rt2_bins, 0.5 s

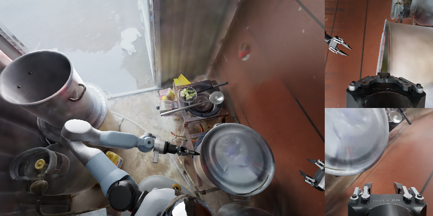R 435 -373 475, 52 4 -85, 85 -2 52, 50. L 325 -5 275, 30 -95 0, 0 0 -100, 0. Camera 92 92 1155, 39 21 -90, 48 -88 0

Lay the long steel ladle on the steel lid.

0 128 128 128 128 128 128 131 156 177 122 131 177 155 174
